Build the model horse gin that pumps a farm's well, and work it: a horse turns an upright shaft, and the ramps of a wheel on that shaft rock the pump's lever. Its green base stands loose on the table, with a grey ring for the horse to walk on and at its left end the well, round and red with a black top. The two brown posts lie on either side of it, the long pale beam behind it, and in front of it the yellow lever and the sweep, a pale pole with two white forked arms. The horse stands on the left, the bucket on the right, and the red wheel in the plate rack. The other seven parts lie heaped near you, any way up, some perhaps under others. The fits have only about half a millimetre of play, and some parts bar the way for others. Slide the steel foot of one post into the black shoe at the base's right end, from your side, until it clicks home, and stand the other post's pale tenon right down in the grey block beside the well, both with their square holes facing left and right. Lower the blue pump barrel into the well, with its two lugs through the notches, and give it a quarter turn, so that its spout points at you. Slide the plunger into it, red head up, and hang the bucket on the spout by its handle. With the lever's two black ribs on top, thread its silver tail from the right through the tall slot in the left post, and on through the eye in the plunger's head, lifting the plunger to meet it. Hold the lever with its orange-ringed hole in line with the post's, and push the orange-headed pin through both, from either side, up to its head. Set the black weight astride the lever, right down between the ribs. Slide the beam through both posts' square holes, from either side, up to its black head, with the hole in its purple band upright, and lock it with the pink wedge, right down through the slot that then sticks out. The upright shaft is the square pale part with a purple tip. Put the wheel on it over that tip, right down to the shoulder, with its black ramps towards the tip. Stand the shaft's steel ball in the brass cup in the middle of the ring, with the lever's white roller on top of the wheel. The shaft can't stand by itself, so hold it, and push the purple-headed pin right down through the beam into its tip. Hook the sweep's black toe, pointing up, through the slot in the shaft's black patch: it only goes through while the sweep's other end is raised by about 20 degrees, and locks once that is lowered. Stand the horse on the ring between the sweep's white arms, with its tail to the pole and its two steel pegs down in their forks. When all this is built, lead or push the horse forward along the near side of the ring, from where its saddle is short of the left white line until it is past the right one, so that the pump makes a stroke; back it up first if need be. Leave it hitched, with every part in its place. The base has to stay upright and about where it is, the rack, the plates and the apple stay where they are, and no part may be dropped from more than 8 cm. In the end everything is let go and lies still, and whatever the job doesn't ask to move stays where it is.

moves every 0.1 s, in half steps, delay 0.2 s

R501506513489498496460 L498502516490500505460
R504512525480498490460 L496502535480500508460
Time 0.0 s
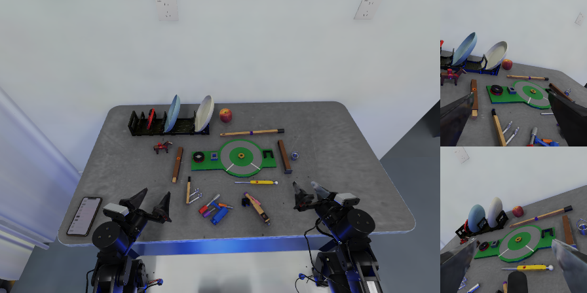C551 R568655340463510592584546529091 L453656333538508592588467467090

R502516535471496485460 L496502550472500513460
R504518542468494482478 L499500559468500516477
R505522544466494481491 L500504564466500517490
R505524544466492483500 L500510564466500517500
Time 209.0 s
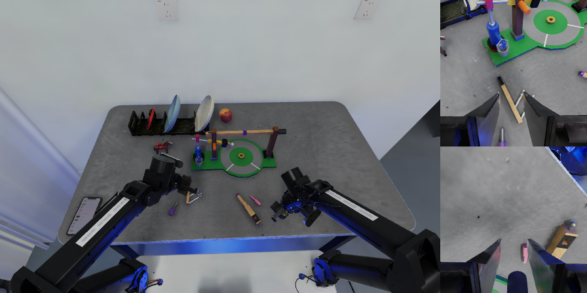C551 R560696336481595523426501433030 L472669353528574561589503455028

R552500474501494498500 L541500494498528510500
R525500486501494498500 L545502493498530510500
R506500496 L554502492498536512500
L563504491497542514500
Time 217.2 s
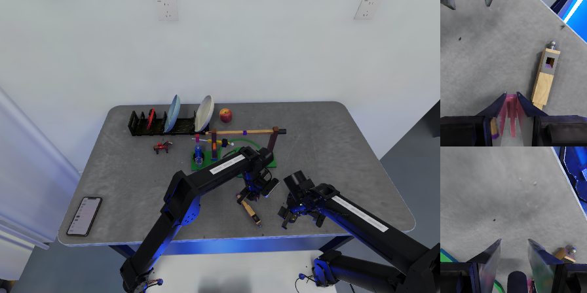C551 R560693337495595530448524418030 L537697345530594483434508426011

R465480530517472472500 L487460517487484461490
R465482530517470470500 L487458519487484459490
R465480530519470471500 L485454522487484461490
R465480530519470471500 L485452524485484460490
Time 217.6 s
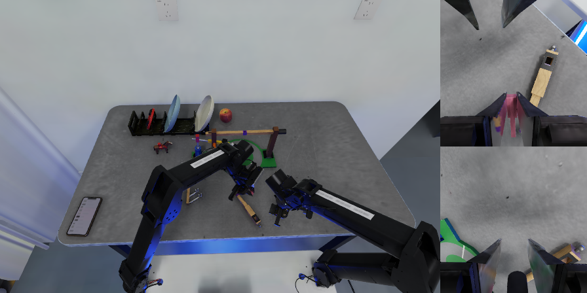C551 R553689342505592540470539413030 L532691348553583480445515418011

R465480530517470472500 L482448525485484460490
R464480529517470472500 L482446525487484461490
R463480531517470470500 L481442529487486461490
R463480531517470470500 L481440534487486461490
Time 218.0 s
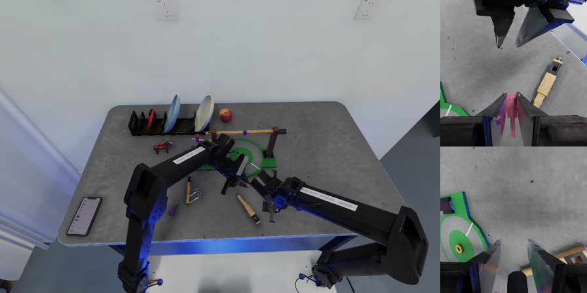C551 R546686347512586550494551414030 L528682354573566481460518410011

R464480529517468470500 L479436535485486460490
R464478529517468470500 L478434537487484461490
R464478529517470470500 L477432538487484461490
R464478529517470470500 L476432542489486462490
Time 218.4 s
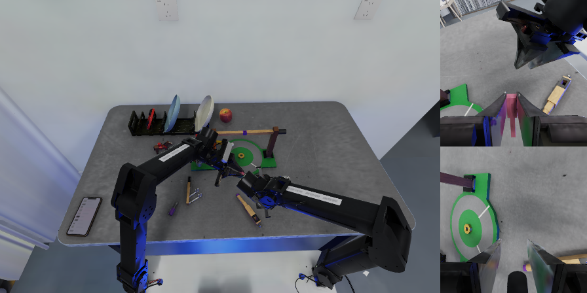C551 R539683351515577561521558421030 L523671361588546485474518405011

R475486521512480479500 L485450529493492474490
R476486519511480481500 L485450529492492476490
R473484522512478479500 L480446535489490472490
R473484520513480481500 L480450535492490476490
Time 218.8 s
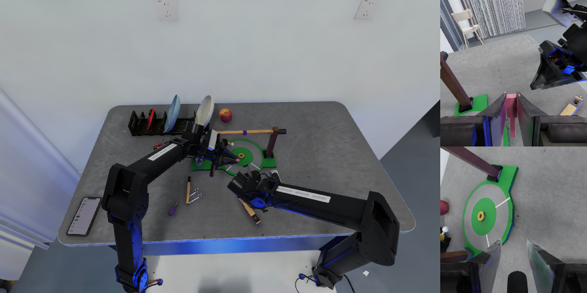C551 R533680355516570569540560430030 L519662367595528490485515402011

R470484523515478478500 L482454532495492479490
R464482527516474474500 L483458528494494481490
R457478529517470470500 L480456531494492481490
R457476529519468471500 L479458535494492481490
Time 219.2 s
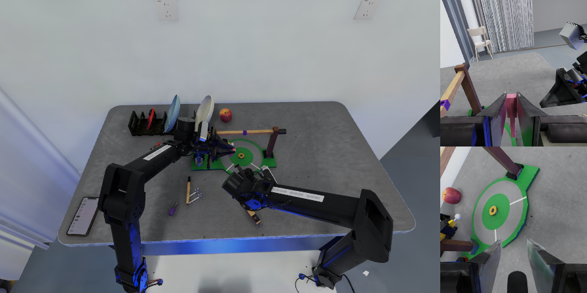C551 R528678359514563577557558442030 L515653374599514495494511401011

R457476529519468471500 L478462537494492481490
R457478531518470468500 L477464538494492483490
R457478529518470468500 L475462540494492483490
R455476528517468470500 L474460542494492483490
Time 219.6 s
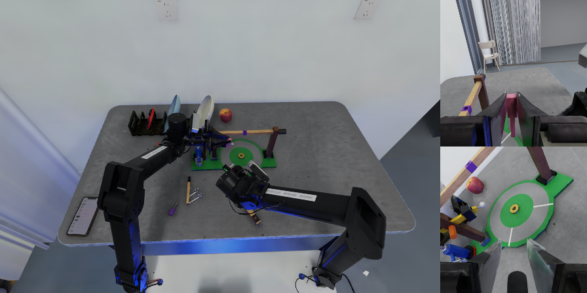C551 R520675364509552585577551461030 L511647381600502500500508400011

R455476528519468471500 L471466543495492483490
R455480528520468469500 L468472541495494483490
R455480528517468470500 L465478543495494485490
R453478529517468472500 L465478543495492485490
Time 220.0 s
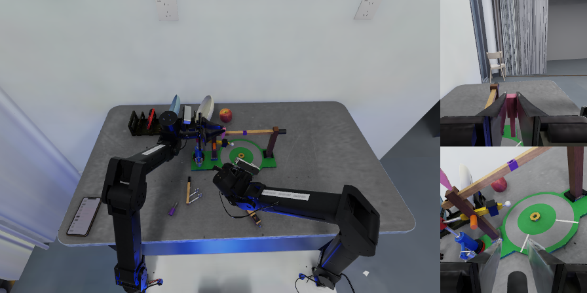C551 R513671369500542591591538482030 L505642389600493505505503400011

R456480526516472474500 L460494545496494488490
R462482522515474478500 L453510547497494490490
R467482520513478483500 L452518542496496492490
R478488513508486490500 L472508524498498495490
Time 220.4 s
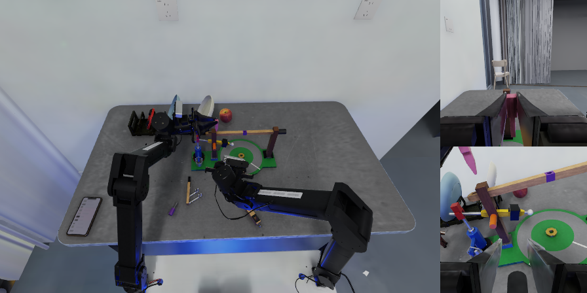C551 R506668373491535593597522501030 L497641398599486509509500400011

R476490513509486488500 L488516510
R474488514509484488500 L496524505
R473488516509482488500 L493530506
R475488514508486490500 L493524506
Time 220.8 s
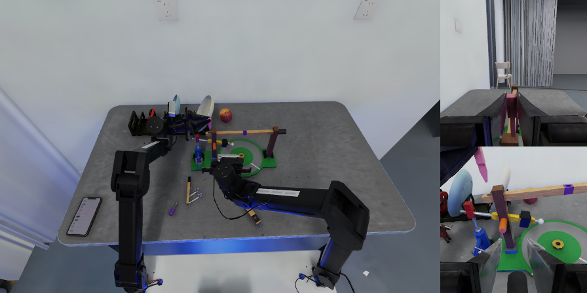C551 R503667375485531594598513511030 L493645401598484509509499400011

R481492510507490494500 L493514506
R482492508506490496500 L497506503
R482490508507490494500
R481490510507488494500
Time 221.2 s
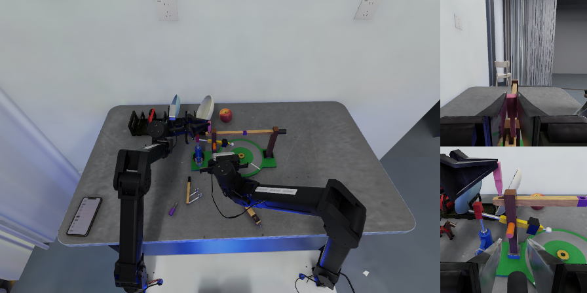C551 R500666377481529594598507518030 L492648401598484509509499400011

R479490511507488494500
R479490511507488494500
R485492507506492496500
R490494505504496500500
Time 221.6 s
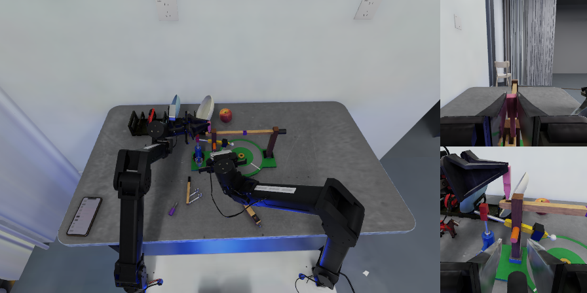C551 R498665378476528593597501524030 L492648401598484509509499400011

R492496504 L500500504
R492496504
R492496504
R493496502
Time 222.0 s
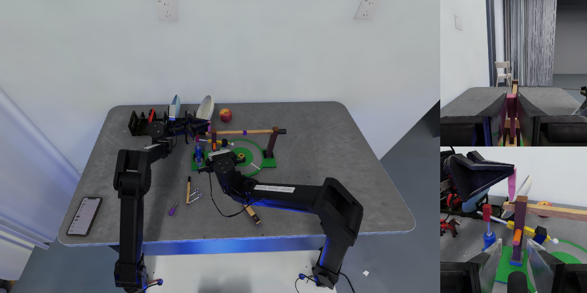C551 R497664379476527593597499525030 L492648402598484509509499400011

R496498500
hold
hold
hold
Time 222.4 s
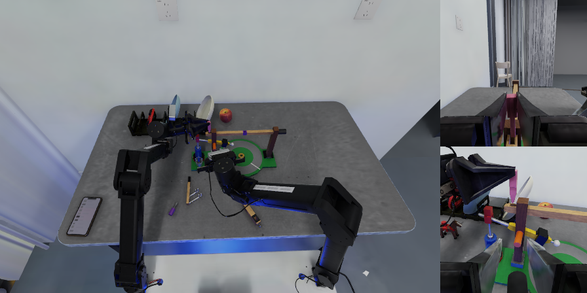C551 R497664379475526593597500526030 L492648402598484510510499400011

hold
L500502500504500501490
L503506499505500504490
L503506499
hold
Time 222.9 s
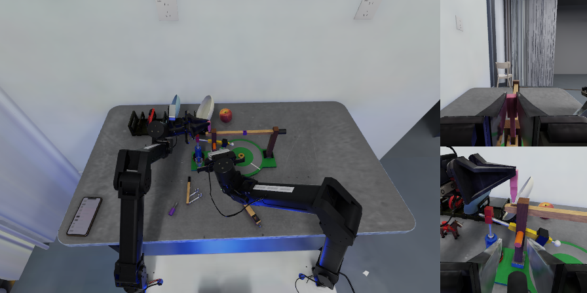C551 R497664379475526593597500526030 L492648402598484510510500401011

L501498496
L501498496
L502498494
L501498496
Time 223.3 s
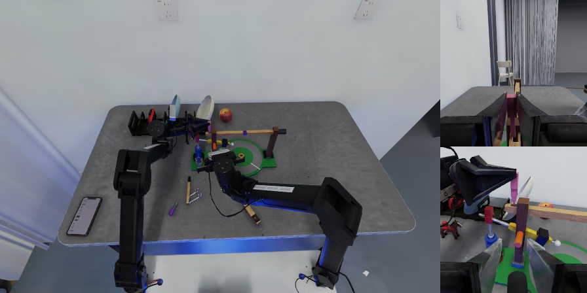C551 R497664379475526593597500526030 L492649403598485510511501401011

L501500496
hold
hold
hold
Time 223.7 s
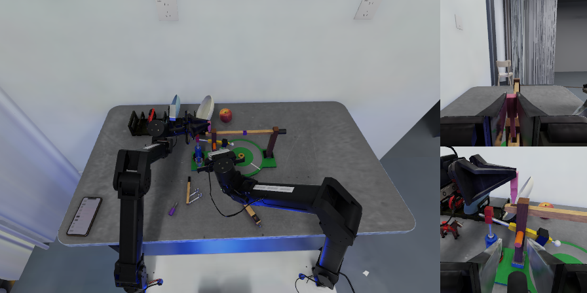C551 R497664379475526593597500526030 L492649402598485510510501400011

hold
L500506500
L500510500500502500490
L500512500
L500514500
L500512500
L500514500
L499512502
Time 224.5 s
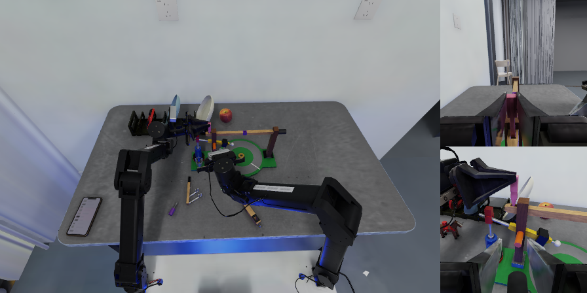C551 R497664379475526593597500526030 L492651402599485509509502400011

L499508502
L500504500
hold
hold
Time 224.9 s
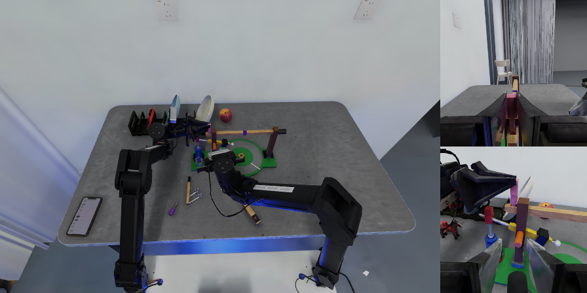C551 R497664379475526593597500526030 L492652402599485509509502400011

L500508500
L500514500500502500490
L500516500
L500516500
L500512500503502499490
L500514500
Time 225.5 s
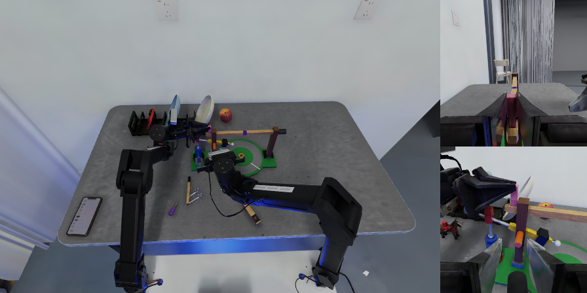C551 R497664379475526593597500526030 L492654402599485508508502400011

L500508500
L500508500
L500510500
L500510500
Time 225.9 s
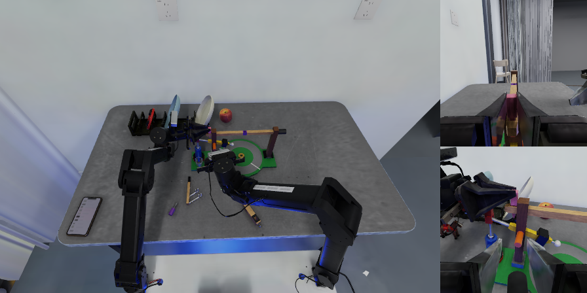C551 R497664379475526593597500526030 L492657402599485507507503400011

L500504500
L500504500
L500504500
L500504500
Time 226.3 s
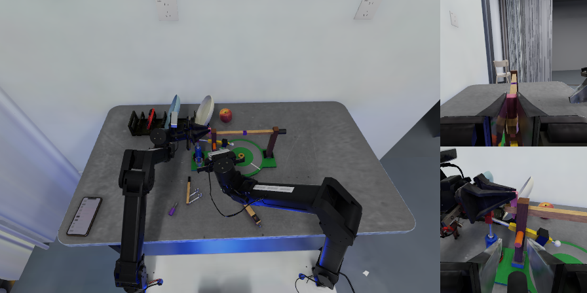C551 R497664379475526593597500526030 L492657402598484507508503400011

L500504500
L500504500
L500504500
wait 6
R509508488489498496505 L500502500500502500514
R518514479480496490505 L500502500500502500512
R530520466469494486500 L498472499500500500509
R534524461465494485500 L493428502503494499500
R539530459461496484500 L478438507504488501500
R539532457459496483500 L464474512503482503500
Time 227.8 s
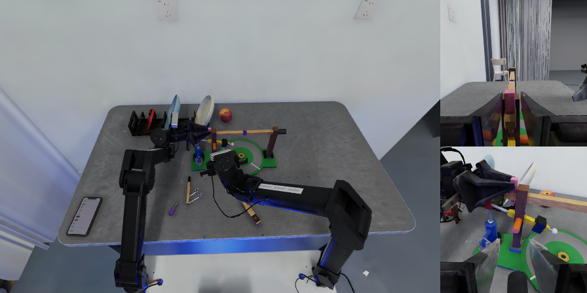C551 R501667373474542587595497530035 L493655401599486506506501400022

R540530455459496483500 L453500519502478505500
R540528455459496483500 L453498517504476506500
R540526455461496484500 L444498518505470510500
R539524457463496484500 L432506522506464513500
